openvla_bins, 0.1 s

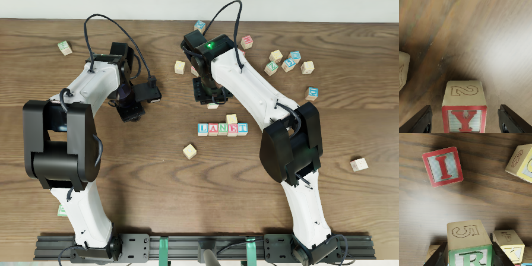R 41 -100 782, 6 26 96, 99 -12 -3, 31. L -207 -67 820, -1 32 95, 44 85 -28, 54. Camera 787, 2 -32 -95

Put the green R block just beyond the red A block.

127 131 129 127 130 130 53 128 128 128 128 128 128 138
